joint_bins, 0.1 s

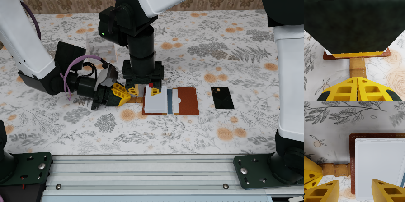R joints 51 115 81 -56 1 57, 213 -3 41, 1 0 -100, -3 -100 0, 37. L joints -28 114 25 43 59 44, 216 53 13, -3 -93 -37, -100 5 -3, 0. Camera -161 -33 457, 63 2 -77, 0 -100 -2

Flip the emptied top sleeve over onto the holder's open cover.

128 128 128 128 128 128 84 128 128 128 128 128 128 0
